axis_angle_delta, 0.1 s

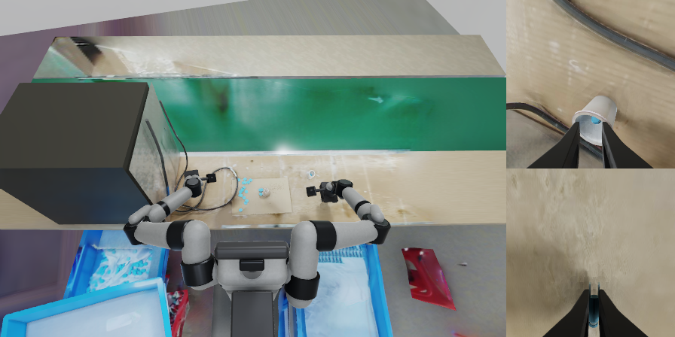R 415 -349 26, 0 10 -100, 100 5 1, 7. L 484 293 61, 35 18 -92, -91 -18 -38, 16. Camera -193 -5 1337, 51 0 -86, 0 -100 0

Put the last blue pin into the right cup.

right position: 0.7 -0.5 2.8; rotation: 0.74 -0.01 -0.67 15.7; gripper: 0.0
left position: -0.1 0.1 1.6; rotation: 0.10 0.53 0.84 0.7; gripper: 1.7
